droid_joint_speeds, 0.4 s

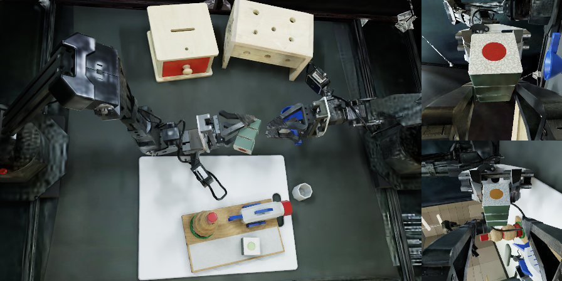R joints -9 -8 62 -19 -39 100, 13 -68 160, -6 96 -28, 4 -27 -96, 56. L joints 2 32 43 -1 -93 93, 30 -27 150, 5 -96 28, 4 -28 -96, 36. Camera -252 200 863, 32 -18 -93, -6 -98 17

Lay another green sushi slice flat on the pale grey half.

[0.01, 0.00, 0.00, 0.01, 0.00, -0.01, 0.10, 0.00, 0.00, 0.00, 0.00, 0.00, 0.00, 0.60]
